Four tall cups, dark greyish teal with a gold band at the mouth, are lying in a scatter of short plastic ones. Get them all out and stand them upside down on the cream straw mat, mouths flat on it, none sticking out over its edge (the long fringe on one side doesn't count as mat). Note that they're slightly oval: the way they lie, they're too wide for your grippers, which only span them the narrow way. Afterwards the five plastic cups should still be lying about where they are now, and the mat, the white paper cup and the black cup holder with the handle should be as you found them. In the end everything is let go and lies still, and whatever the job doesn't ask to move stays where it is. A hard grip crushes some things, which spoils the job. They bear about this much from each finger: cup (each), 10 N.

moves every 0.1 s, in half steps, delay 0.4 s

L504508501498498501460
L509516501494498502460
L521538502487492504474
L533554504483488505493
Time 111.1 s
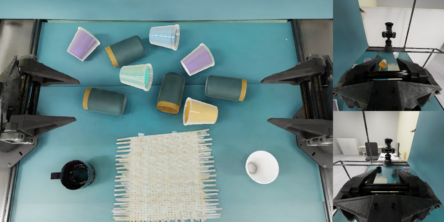C574 R542595280400495500500498600064 L460599282600501501501496400064

L542572508475476506500
L546582513475466506500
L545586515475456508500
L543584518476448510500
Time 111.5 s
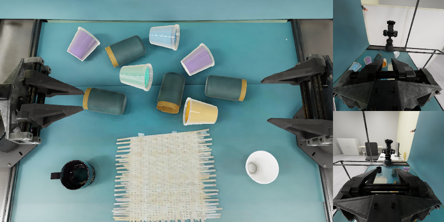C574 R542595280400495500500498600064 L463603282600503504504492400025

L543572516476442512500
L543562511477442514500
L543564511478442515500
L543566509476444518500
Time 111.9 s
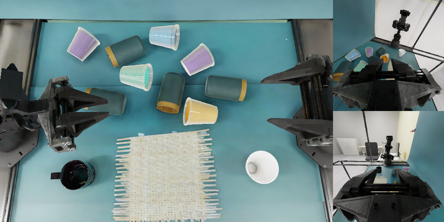C574 R542596280400495500500498600064 L471619284596512524526477406025

L542564508476444518500
L542566508474444519500
L544566507474446517500
L545566509474448517500
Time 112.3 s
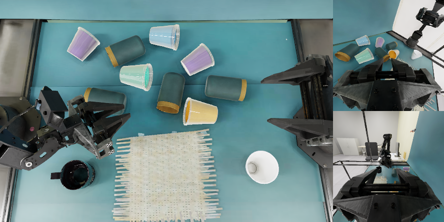C574 R542596280400495500500498600064 L478634287580527554560470426025

L538554513477454514500
L535544510480460510500
L528526508485472505500
L522514503488480502500
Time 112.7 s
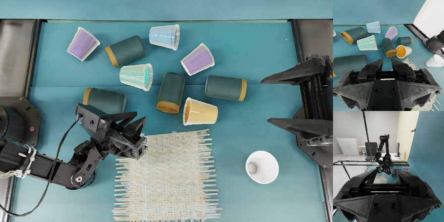C574 R542596280400495500500498600064 L484649288553546572585472455025

L518496503493490498500
L513484502
L511480501
L511478501
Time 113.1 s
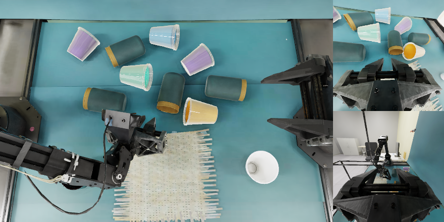C574 R542596280400495500500498600064 L488660290531557576595477479025

L511478503
L511478503
L509480501
L506482500
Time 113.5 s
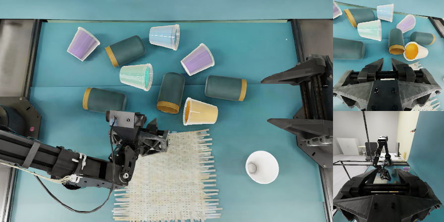C574 R542596280400495500500498600064 L489661290528559576596477482025

L504486501
L503492501
L504494499
hold
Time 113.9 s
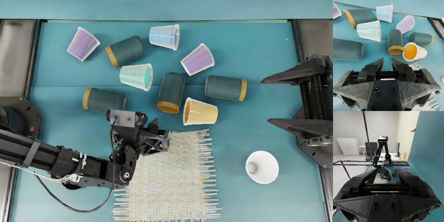C574 R542596280400495500500498600064 L490660290528559576596477482025

hold
hold
hold
hold
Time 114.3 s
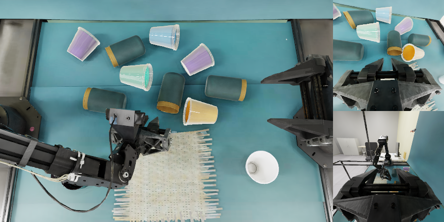C574 R542596280400495500500498600064 L490659290529558576595475482025

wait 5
L506514513
L512526525499500503500
L516532537
L515536541
L512534538
L510530532
L506522519
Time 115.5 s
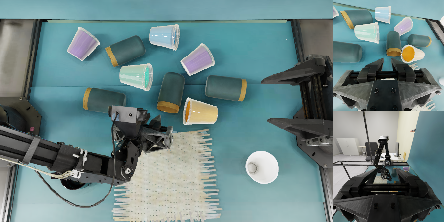C574 R542596280400495500500498600064 L492660292530559575595475482025

L502516508
L500512500
L499512498
L500512500
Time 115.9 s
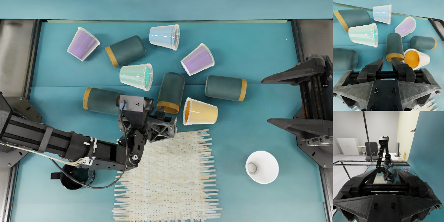C574 R542596280400495500500498600064 L494663299529559575595476482025

L500510500
L498508501
L497506499
L498504501
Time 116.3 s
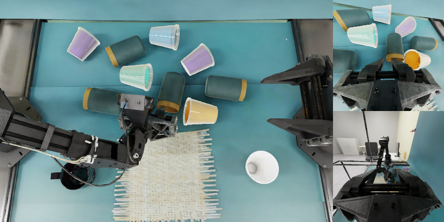C574 R542596280400495500500498600064 L494664299529559575595476482025

hold
hold
L498502501501502502481
L498502501501502502481
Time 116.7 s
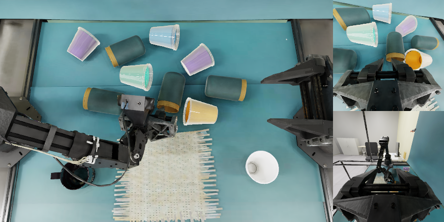C574 R542596280400495500500498600064 L494665299529559575595476482025

L498502501500500500491
hold
hold
hold
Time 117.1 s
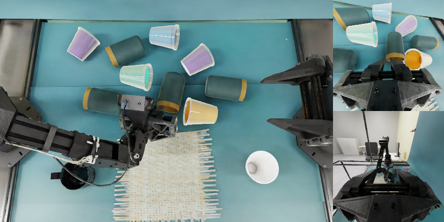C574 R542596280400495500500498600064 L495665299529559575595476482010

L497500499501500502506
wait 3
R494504500493500498500 L498492501504502501500
R489510497486498496500 L496484499506506500500
R476520497472498492500 L495470497515510500500
R468526493465496490500 L492454494518514498500
R459532490456498487500 L493438490523518495500
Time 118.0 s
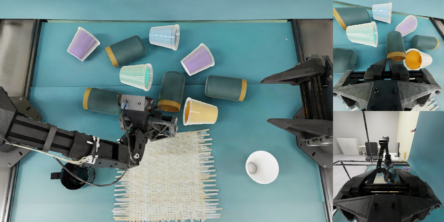C574 R542596280400495500500498600064 L494665299529559575595476482005

R453530490450498487500 L494430489527522493500
R450528489445500486500 L495430491529528493500
R451530490447502485500 L495432491529532493500
R450530489449504485500 L496440493529536491500
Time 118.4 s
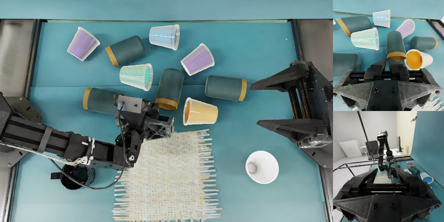C574 R538602279400502500500516599064 L492662300532553579595480475005

R450528489447504485500 L500448494526538490500
R450530489446506483500 L502456493524540490500
R451528490448508483500 L502462493522542491500
R451528490450510482500 L501468497518542492500
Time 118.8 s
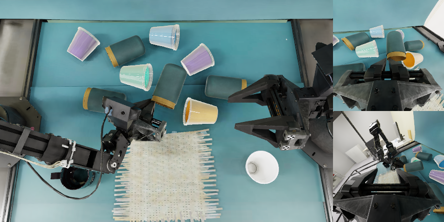C574 R530610278401514498505548588064 L491652300546538580589484457005

R452530488451510484500 L501474502517542493500
R452530488451512484500 L501478502512540492500
R450528489451514486500 L500482500510540493500
R452526488454514487500 L499486498507538496500
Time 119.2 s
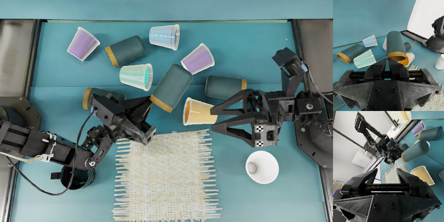C574 R521618277404526497518574565064 L491645299566524571575487435005

R455522489457514489500 L499488496505536496500
R459516490463512491500 L499492498503534497500
R463510491470510493500 L497494499503534497500
R474502491480508498500 L497494499501532497500
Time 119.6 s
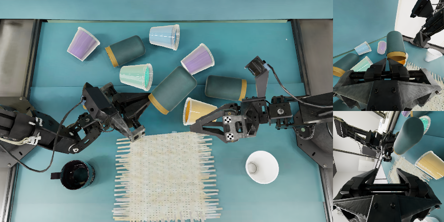C574 R514626275407536497532586540064 L491642299581517556558489419005

R479494492487504500500 L497496499501532497500
R487488493492502502500 L497496499501530497500
R492480494 L497496499502530499500
R494480495 L497494499503530497500
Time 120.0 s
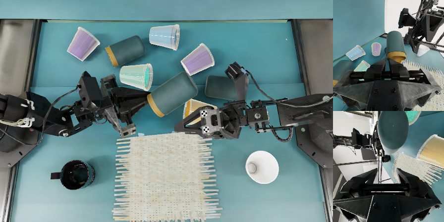C574 R507633274410544496544589511064 L491641299592514535537490408005

R496480495 L497494499503530497500
R496480495 L497494499501530497500
R497480497504498505500 L497496499501528497500
R497482497504498505500 L501496502501524497500
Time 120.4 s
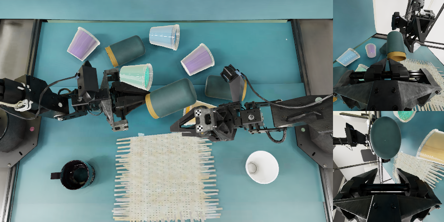C574 R506635274411546496545589506064 L491641299598514517518490402005

R497484499 L505494503501522496500
R499488498 L508494504501518496500
R500492500 L506494506499512496500
R498496501 L508494504499506496500
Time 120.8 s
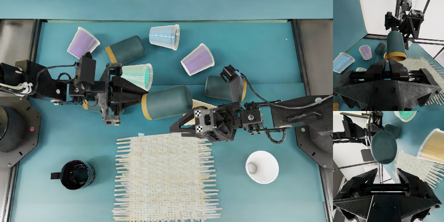C574 R505634274411545496545589506064 L490640298599513499500491400005

L508496506
L510494505
L509494508
L509494508
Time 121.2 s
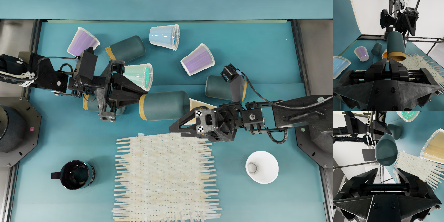C574 R505632273410544495543590507064 L489640298599512488489492401005

L506496506
L504498505
L501498504
hold
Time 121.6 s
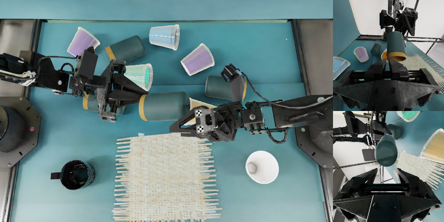C574 R505632273410544496543590507064 L490640297599512487488491401005

hold
hold
R499498515499504498500
R497492530500508500500
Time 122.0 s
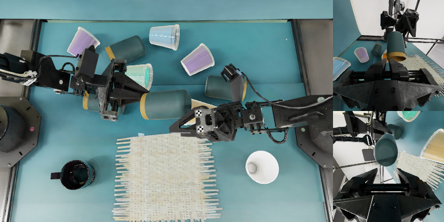C574 R505632273410544496543590507064 L490640298599511488489491401005

R498494553500514500500
R500496571498518501500
R502498571498518501500
R504498564500516500500
R502498547500512500500
R502498533500508500500
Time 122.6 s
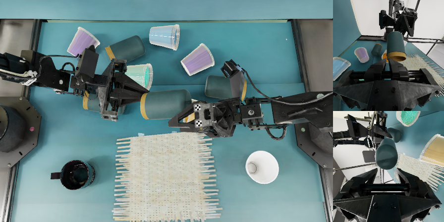C574 R504632278410544499544590505064 L490640298599511488489491401005

R502498520
R502498512
R503500510
R502498508
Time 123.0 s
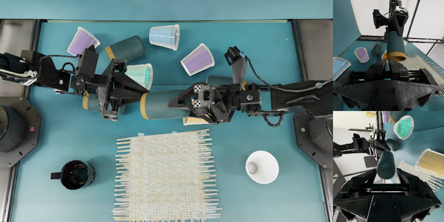C574 R505632287410544506544590502064 L491640298599511488489491401005

R501498508
R501498508
R502498506
R502498506
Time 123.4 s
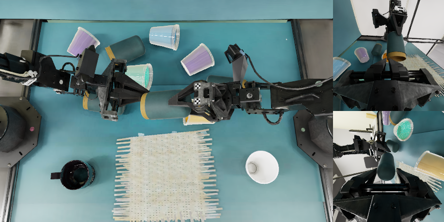C574 R505632288410544507544590502064 L491640298599511488489491401005

hold
hold
hold
hold
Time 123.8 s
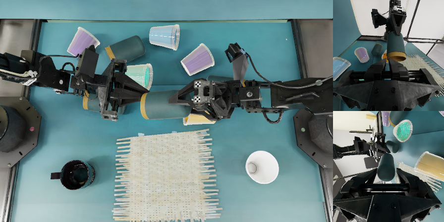C574 R505631289410544508544590501064 L491640298599511488489491401005

R499502498500500500489
R499502498500500500489
R500502500500500500494
hold
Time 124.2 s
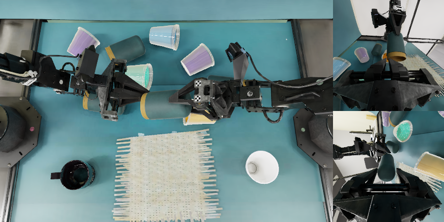C574 R505631289410544508544590501064 L491640298599511488489491401005

hold
hold
hold
hold
